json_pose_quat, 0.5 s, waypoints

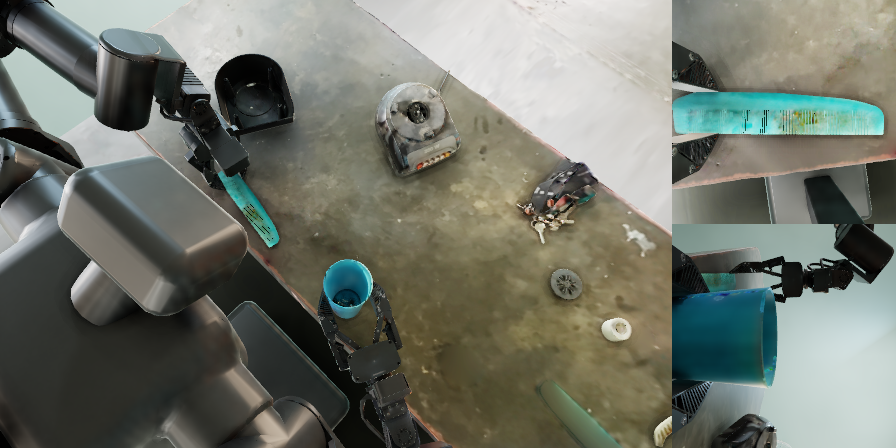R 236 -113 77, 43 90 0, 90 -43 0, 67. L 244 219 13, -2 -12 -99, -99 14 0, 38. Camera 94 -235 845, 26 26 -93, 70 -71 0
{"right": {"position": [0.236, -0.113, 0.077], "rotation": [0.379, -0.598, -0.377, -0.597], "gripper": 0.067}, "left": {"position": [0.244, 0.219, 0.013], "rotation": [0.044, 0.656, -0.752, 0.038], "gripper": 0.038}}

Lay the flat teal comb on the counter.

{"right": {"position": [0.237, -0.113, 0.071], "rotation": [0.378, -0.598, -0.377, -0.597], "gripper": 0.026}, "left": {"position": [0.244, 0.220, 0.013], "rotation": [0.044, 0.656, -0.753, 0.039], "gripper": 0.000}}
